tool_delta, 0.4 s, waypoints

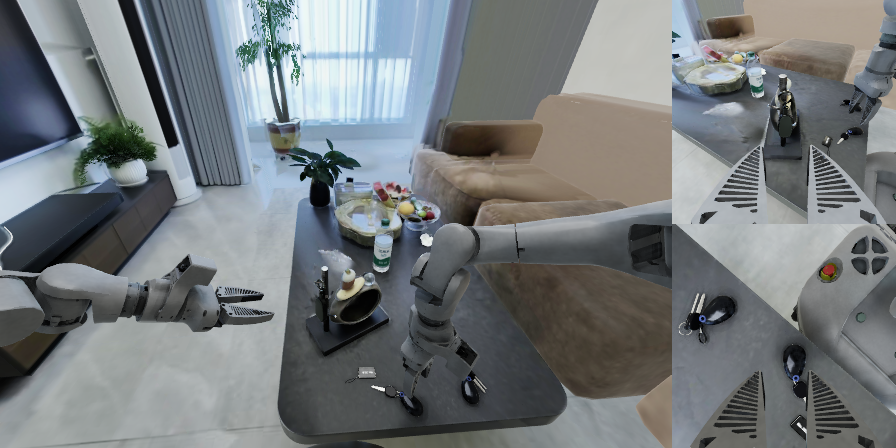R 193 678 339, 2 100 -2, -72 0 -70, 58. L -173 504 424, 68 59 43, 54 0 -84, 58. Base. Camera 753, 0 55 84, 100 0 0

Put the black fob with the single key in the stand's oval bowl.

R494518510500501499501 L500500500500500500501 B500500500
